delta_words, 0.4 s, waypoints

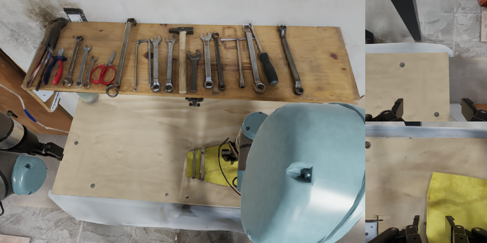R 159 835 243, 0 100 1, -100 0 7, 42. L -467 708 230, 0 100 0, -100 0 8, 87. Camera 893, -5 90 44, 100 5 0

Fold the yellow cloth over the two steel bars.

R right 4 down 36 near 5 tipnear 1 close 1 L near 1 tipaway 0 open 1
